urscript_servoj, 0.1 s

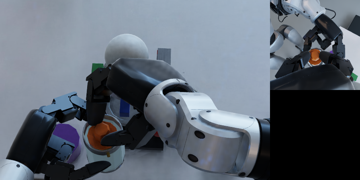R joints -80 -40 61 -20 43 66 -4, 273 42 236, -32 51 -80, 85 53 0, 19, tips -13 63 126, -14 91 123, -50 35 57. L joints -6 5 -5 -36 23 50 -28, 277 47 190, 9 -96 -25, 100 9 0, 52, tips 9 49 127, 11 110 135, 44 38 56. Camera 4 -1 863, 46 1 -89, 2 -100 0
servoj([-1.4050, -0.6931, 1.0576, -0.3436, 0.7491, 1.1462, -0.0728]) # right
rq_move(205) # right
set_thumb([-0.013, 0.063, 0.126]) # right
set_index([-0.014, 0.091, 0.123]) # right
set_middle([-0.050, 0.035, 0.057]) # right
servoj([-0.1103, 0.0898, -0.0880, -0.6197, 0.4053, 0.8793, -0.4964]) # left
rq_move(116) # left
set_thumb([0.009, 0.049, 0.127]) # left
set_index([0.011, 0.110, 0.135]) # left
set_middle([0.044, 0.038, 0.056]) # left

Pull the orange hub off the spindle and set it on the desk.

servoj([-1.4755, -0.7032, 1.0246, -0.3267, 0.7697, 1.1683, -0.0331]) # right
rq_move(255) # right
servoj([-0.0584, 0.0749, -0.0781, -0.5236, 0.3798, 0.7561, -0.4560]) # left
rq_move(233) # left
set_index([0.011, 0.111, 0.135]) # left
